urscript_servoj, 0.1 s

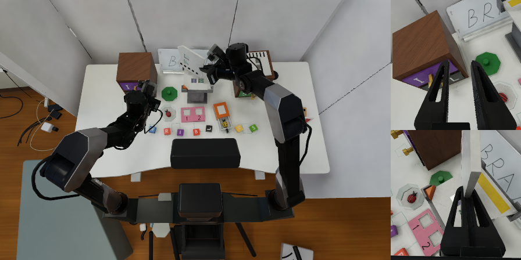R joints 24 125 -99 2 28 -15, 493 -30 250, 47 75 -47, 82 -56 -7, 5. L joints -30 96 -41 -37 22 17, 401 177 258, 91 -12 -40, -27 -89 -36, 28. Camera -10 8 983, 32 0 -95, -2 -100 0
servoj([0.4230, 2.1813, -1.7357, 0.0375, 0.4897, -0.2621]) # right
rq_move(241) # right
servoj([-0.5151, 1.6716, -0.7101, -0.6392, 0.3848, 0.2902]) # left
rq_move(183) # left

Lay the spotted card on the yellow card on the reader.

servoj([0.4128, 2.1976, -1.6937, -0.0549, 0.5027, -0.3426]) # right
rq_move(255) # right
servoj([-0.4238, 1.5886, -0.6747, -0.5263, 0.2868, 0.2216]) # left
